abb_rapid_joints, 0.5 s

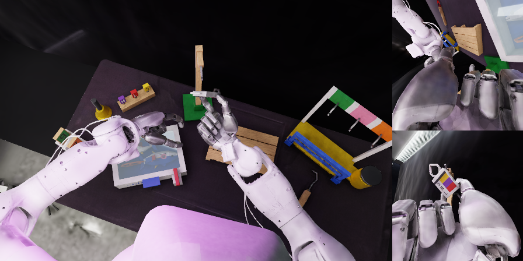R joints 56 -20 21 75 41 10 -5, 531 93 299, 35 44 82, -13 -85 51, 45, tips -55 -67 198, -52 -123 198, -27 -77 97, -7 -80 91, 11 -88 81. L joints 33 -62 48 105 -67 9 -19, 444 166 157, -2 -75 -66, 91 26 -33, 63, tips -57 59 196, -55 132 197, -27 77 97, -6 80 92, 12 87 83. Camera 179 28 1032, 32 10 -94, 28 -96 0
T_ROB_R: MoveAbsJ [56.3,-19.6,20.8,75.1,41.4,10.1,-5.1], vmax, fine, tool0;
T_ROB_R: g_MoveTo 44.9;
T_ROB_R: Set_thumb [-55.2,-66.7,197.9];
T_ROB_R: Set_index [-51.9,-122.7,198.3];
T_ROB_R: Set_middle [-27.1,-77.3,96.5];
T_ROB_R: Set_ring [-6.6,-80.0,91.1];
T_ROB_R: Set_little [11.0,-88.0,80.9];
T_ROB_L: MoveAbsJ [33.5,-61.7,48.3,105.4,-67.1,9.4,-18.9], vmax, fine, tool0;
T_ROB_L: g_MoveTo 63.2;
T_ROB_L: Set_thumb [-56.7,58.7,196.4];
T_ROB_L: Set_index [-55.3,132.3,197.0];
T_ROB_L: Set_middle [-27.3,77.1,97.1];
T_ROB_L: Set_ring [-6.4,80.2,92.2];
T_ROB_L: Set_little [12.0,87.3,83.1];

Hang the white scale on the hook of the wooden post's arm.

T_ROB_R: MoveAbsJ [58.7,-21.0,17.4,79.6,66.6,8.5,-12.7], vmax, fine, tool0;
T_ROB_R: g_MoveTo 0.0;
T_ROB_R: Set_index [-51.9,-122.8,198.3];
T_ROB_L: g_MoveTo 66.0;
T_ROB_L: Set_thumb [-56.7,58.9,196.4];
T_ROB_L: Set_index [-55.3,132.2,197.0];
